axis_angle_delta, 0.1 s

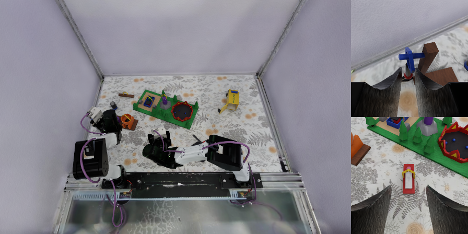R 227 116 101, 95 17 -26, 17 -98 0, 58. L 300 473 108, 46 85 -25, 88 -47 1, 20. Camera -170 14 965, 51 2 -86, 0 -100 -2

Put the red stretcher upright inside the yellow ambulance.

right position: 0.1 0.0 -0.6; rotation: -0.07 0.16 -0.98 0.2; gripper: 5.7
left position: -0.4 -0.3 -0.1; rotation: 0.26 0.96 0.09 0.8; gripper: 2.0
